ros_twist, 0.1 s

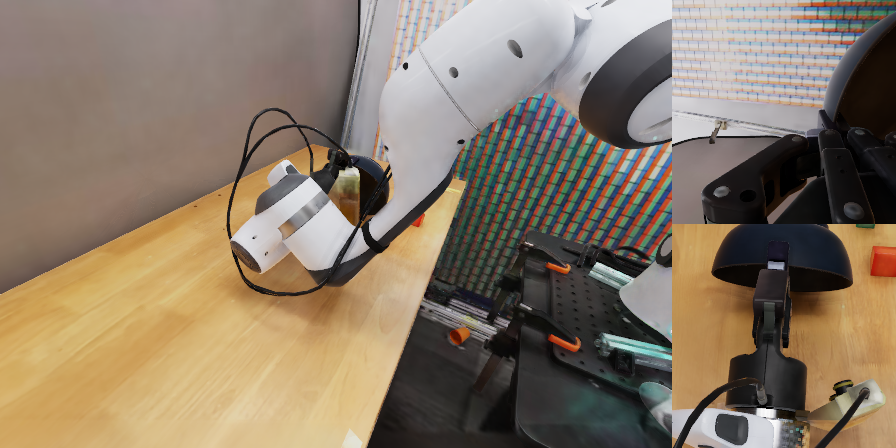R 615 17 156, 0 -98 20, 0 -20 -98, 4. Camera 305 633 406, 41 -75 -52, -85 -52 9

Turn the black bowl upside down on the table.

twist: {linear: {x: 0.005, y: 0.016, z: 0.002}, angular: {x: 0.00, y: 0.00, z: 0.00}}
gripper: {position: 0.018}
